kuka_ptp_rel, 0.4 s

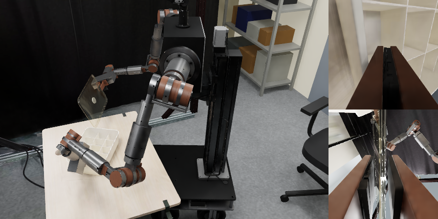R joints -85 74 105 -70 104 96 101, 557 -215 221, 2 100 0, -93 2 37, 10. L joints -102 -63 118 -95 -62 74 -26, 548 279 76, -10 -57 -82, -15 -80 58, 0. Torso joints 503. Base. Camera 133 1371 1153, 2 -83 -56, -100 -2 0

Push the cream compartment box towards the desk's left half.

R: PTP_REL {A1 1.26, A2 -0.40, A3 0.65, A4 4.08, A5 -1.09, A6 2.46, A7 8.42}
R: GRIP(0.0)
L: PTP_REL {A1 3.36, A2 1.96, A3 -1.99, A4 -3.34, A5 -0.19, A6 -0.76, A7 -0.81}
